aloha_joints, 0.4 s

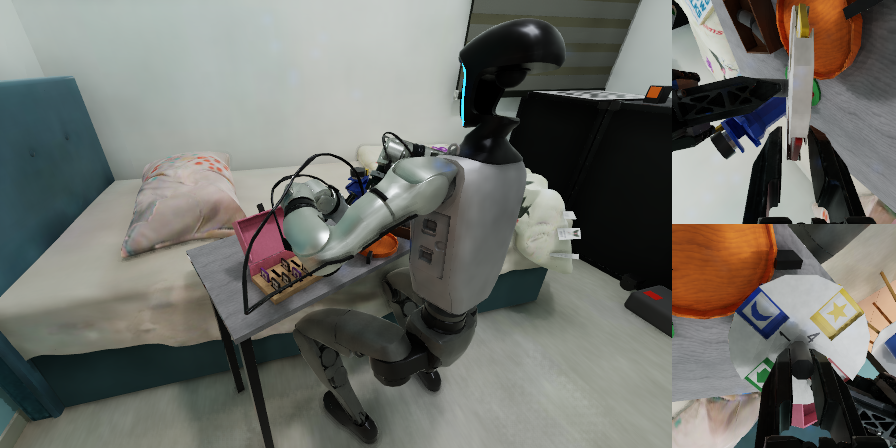R joints -76 -34 53 6 -22 -72 67, 222 43 211, -5 53 -85, -67 61 42, 15. L joints -16 56 -5 -15 45 -62 -25, 235 89 222, 29 -76 -58, 15 64 -75, 20. Camera -272 501 563, 70 -51 -49, -59 -81 0
[-0.282, 0.981, -0.086, -0.255, 0.778, -1.074, -0.437, 0.25, -1.335, -0.594, 0.923, 0.104, -0.382, -1.254, 1.168, 0.19]

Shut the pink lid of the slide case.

[-0.276, 1.083, -0.016, -0.188, 0.713, -1.156, -0.386, 0.26, -1.336, -0.596, 0.932, 0.109, -0.391, -1.255, 1.177, 0.00]
